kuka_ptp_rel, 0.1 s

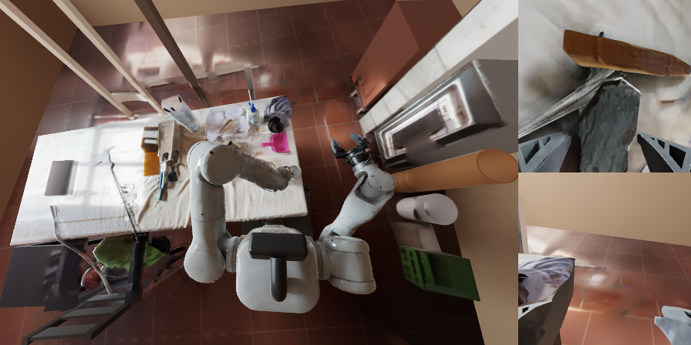R joints -94 -78 123 -128 0 50 48, 459 -310 219, 93 24 -29, 26 -97 1, 79. L joints 150 96 -128 -113 23 -24 -49, 338 57 25, 32 27 -91, 70 58 42, 47. Camera 147 9 870, 22 10 -97, 3 -100 -9

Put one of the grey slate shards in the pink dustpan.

L: PTP_REL {A1 -0.10, A2 -0.03, A3 -0.03, A4 -0.09, A5 0.00, A6 -0.03, A7 -0.01}
L: GRIP(27.7)
